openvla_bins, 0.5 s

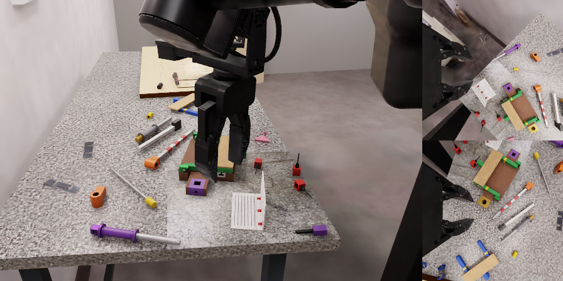R 24 -106 1035, -8 91 41, -37 -41 83, 51. L 20 46 578, -1 87 50, 65 -37 66, 61. Camera 499, 0 -88 -48

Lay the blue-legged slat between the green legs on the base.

114 111 161 126 109 124 151 128 128 128 128 128 128 149
